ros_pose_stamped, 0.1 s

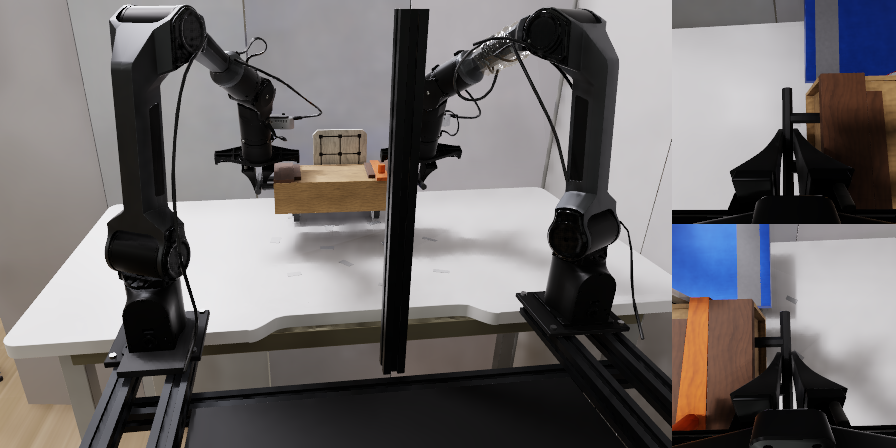R 369 -157 135, 39 -2 -92, -2 -100 1, 12. L 374 173 138, 41 1 -91, -1 -100 -2, 12. Camera -617 126 475, 91 -10 -40, -11 -99 0
right_pose: {position: {x: 0.3693, y: -0.1568, z: 0.1350}, orientation: {x: 0.979, y: -0.006, z: 0.201, w: 0.007}}
right_gripper: {position: 0.0120}
left_pose: {position: {x: 0.3736, y: 0.1732, z: 0.1382}, orientation: {x: -0.978, y: 0.006, z: -0.207, w: 0.007}}
left_gripper: {position: 0.0118}

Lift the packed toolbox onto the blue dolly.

right_pose: {position: {x: 0.4105, y: -0.1592, z: 0.1521}, orientation: {x: 0.974, y: -0.008, z: 0.227, w: 0.001}}
right_gripper: {position: 0.0000}
left_pose: {position: {x: 0.4119, y: 0.1714, z: 0.1531}, orientation: {x: -0.975, y: 0.004, z: -0.224, w: 0.001}}
left_gripper: {position: 0.0000}
